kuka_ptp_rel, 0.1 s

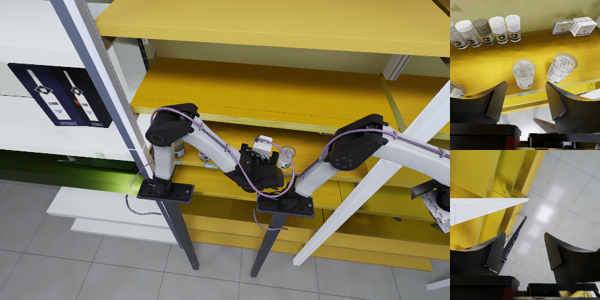R joints -106 102 95 -63 -26 -34, -51 -608 176, 34 -40 -85, -90 -42 -16, 78. L joints -94 101 54 -13 -77 -58, 134 -117 115, 96 -18 -20, -19 -98 -1, 77. Camera -421 -54 841, 61 8 -79, 12 -99 0

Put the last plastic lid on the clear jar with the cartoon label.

R: GRIP(78.1)
L: GRIP(77.8)
